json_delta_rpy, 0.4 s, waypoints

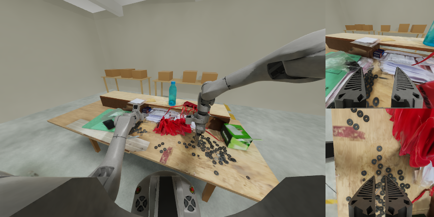R 248 -224 59, 1 -1 -100, 94 -34 1, 35. L 515 223 123, 89 0 -45, 0 -100 0, 119. Base. Camera -238 23 585, 89 0 -46, 0 -100 0

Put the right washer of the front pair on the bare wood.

{"right": {"position": {"x": -2.1, "y": 9.6, "z": -43.7}, "rotation": {"roll": 0.7, "pitch": 0.7, "yaw": 0.0}}, "left": {"position": {"x": 0.2, "y": 0.0, "z": 0.3}, "rotation": {"roll": 0.0, "pitch": 0.1, "yaw": 0.0}}, "base": {"forward": -0.1, "left": 0.0, "turn_left": 0.0}}
